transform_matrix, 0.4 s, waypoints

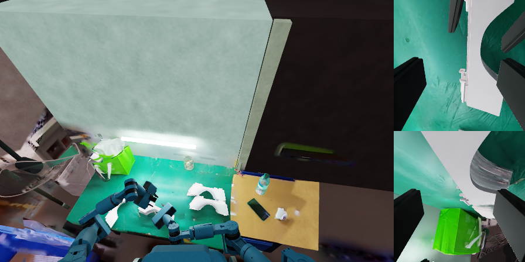R 426 209 101, 59 44 -68, -70 70 -16, 59. L 457 239 160, 8 -23 -97, -89 43 -17, 55. Camera -45 -48 1334, 69 0 -72, -2 -100 -1
right matrix: -0.405 -0.700 0.588 0.426 -0.568 0.696 0.438 0.209 -0.716 -0.157 -0.680 0.101; gripper: 0.059
left matrix: -0.458 -0.886 0.077 0.457 -0.872 0.430 -0.233 0.239 0.173 -0.174 -0.969 0.160; gripper: 0.055

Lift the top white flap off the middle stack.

right matrix: -0.405 -0.702 0.585 0.427 -0.569 0.695 0.439 0.208 -0.715 -0.155 -0.682 0.099; gripper: 0.058
left matrix: -0.458 -0.885 0.077 0.457 -0.872 0.431 -0.233 0.239 0.173 -0.174 -0.969 0.160; gripper: 0.054
